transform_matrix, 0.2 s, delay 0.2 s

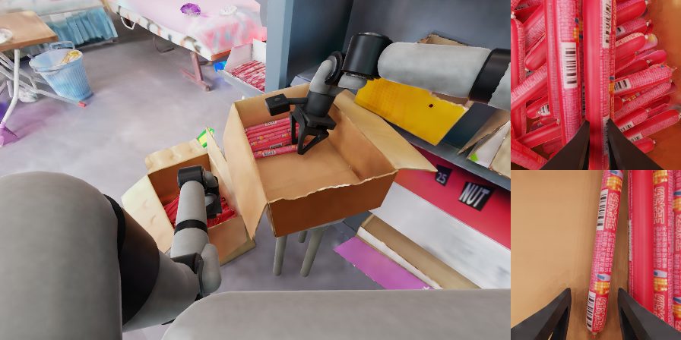R 518 -47 475, -14 27 -95, 97 21 -8, 39. L 523 209 171, 21 -1 -98, 17 -98 5, 13. Base. Camera 64 58 864, 69 0 -72, -1 -100 0
right matrix: -0.180 0.974 -0.137 0.518 0.939 0.212 0.271 -0.047 0.293 -0.080 -0.953 0.475; gripper: 0.039
left matrix: 0.962 0.173 0.210 0.523 0.179 -0.984 -0.008 0.209 0.205 0.046 -0.978 0.171; gripper: 0.013
base: 0.000 0.000 0.000

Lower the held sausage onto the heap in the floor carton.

right matrix: -0.180 0.974 -0.136 0.518 0.939 0.211 0.271 -0.047 0.293 -0.079 -0.953 0.474; gripper: 0.037
left gripper: 0.027
